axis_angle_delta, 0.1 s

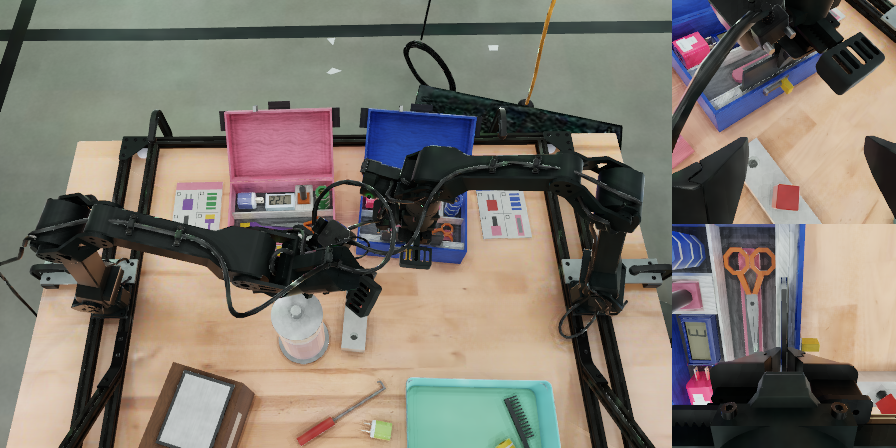R 106 -122 85, 0 1 -100, -100 10 0, 4. L 7 -11 194, 36 -60 -72, -69 -69 23, 59. Camera -304 13 1033, 42 1 -91, 0 -100 -1

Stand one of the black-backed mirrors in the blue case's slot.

right position: 0.0 0.0 0.0; rotation: -0.39 0.12 -0.91 0.1; gripper: 1.6
left gripper: 6.0
